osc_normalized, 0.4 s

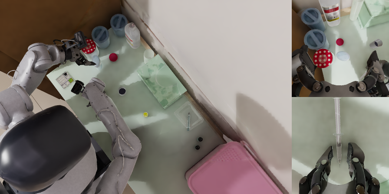R 240 196 14, -5 11 -99, 91 42 0, 32. L 353 337 222, 77 -23 -59, -29 -96 -1, 121. Camera 291 -147 1471, 10 12 -99, 78 -63 0

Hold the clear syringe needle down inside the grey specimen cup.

[0.012, 0.008, 0.006, 0.000, 0.000, 0.000, 0.46, 0.000, 0.000, 0.000, 0.000, 0.000, 0.000, -1.00]
